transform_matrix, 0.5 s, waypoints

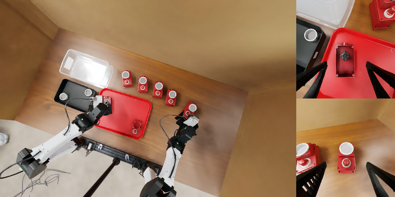R 428 -393 112, 78 -24 -57, -29 -96 0, 93. L 305 174 96, 46 17 -87, 36 -93 0, 92. Camera 365 -132 944, 10 4 -99, 34 -94 0
right matrix: 0.548 -0.293 0.783 0.428 -0.170 -0.956 -0.238 -0.393 0.819 -0.003 -0.574 0.112; gripper: 0.093
left matrix: 0.813 0.361 0.457 0.305 0.317 -0.933 0.173 0.174 0.489 0.005 -0.872 0.096; gripper: 0.092

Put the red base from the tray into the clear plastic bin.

right matrix: 0.549 -0.292 0.783 0.428 -0.169 -0.956 -0.239 -0.393 0.819 -0.001 -0.574 0.112
left matrix: 0.795 0.395 0.460 0.308 0.334 -0.919 0.211 0.184 0.506 -0.014 -0.862 0.033; gripper: 0.093
